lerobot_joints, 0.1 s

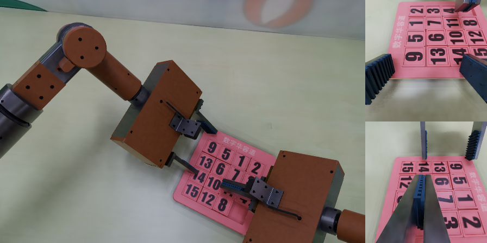R joints 84 -105 -84 -107 33 82 -72, 319 -51 48, 37 67 -64, 88 -47 1, 0. L joints -116 -93 133 -80 -58 86 70, 396 -1 26, -32 -62 -71, -89 45 0, 79. Camera 242 41 556, 37 -2 -93, -1 -100 1
{"right_j1.pos": 84.4, "right_j2.pos": -105.2, "right_j3.pos": -84.1, "right_j4.pos": -106.8, "right_j5.pos": 32.7, "right_j6.pos": 81.9, "right_j7.pos": -71.6, "right_grip.pos": 0, "left_j1.pos": -115.6, "left_j2.pos": -92.8, "left_j3.pos": 133.2, "left_j4.pos": -80.4, "left_j5.pos": -57.8, "left_j6.pos": 86.3, "left_j7.pos": 70.1, "left_grip.pos": 90}

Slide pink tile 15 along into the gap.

{"right_j1.pos": 84.1, "right_j2.pos": -106.2, "right_j3.pos": -85.3, "right_j4.pos": -105.6, "right_j5.pos": 31.6, "right_j6.pos": 80.2, "right_j7.pos": -71.8, "right_grip.pos": 0, "left_j1.pos": -115.6, "left_j2.pos": -92.8, "left_j3.pos": 133.2, "left_j4.pos": -80.4, "left_j5.pos": -57.8, "left_j6.pos": 86.3, "left_j7.pos": 70.1, "left_grip.pos": 90}
